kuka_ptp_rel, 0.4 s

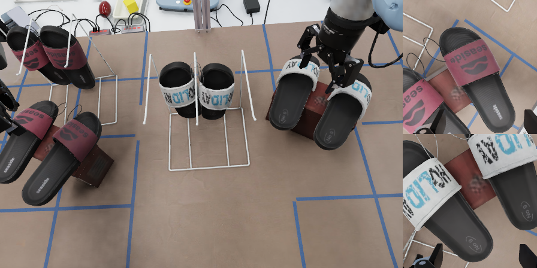R joints 85 -79 85 -87 -87 59, 542 -269 275, -15 8 -99, -90 -43 10, 89. L joints -66 -87 -94 -99 85 81, 451 399 323, -13 -15 -98, -83 -52 19, 89. Camera 175 -19 797, 42 4 -91, -3 -100 -6

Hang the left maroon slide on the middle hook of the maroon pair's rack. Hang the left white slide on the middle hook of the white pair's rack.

R: PTP_REL {A1 -0.39, A2 1.85, A3 -1.85, A4 0.23, A5 0.64, A6 6.18}
L: PTP_REL {A1 1.94, A2 -2.20, A3 0.83, A4 0.47, A5 -0.52, A6 8.30}
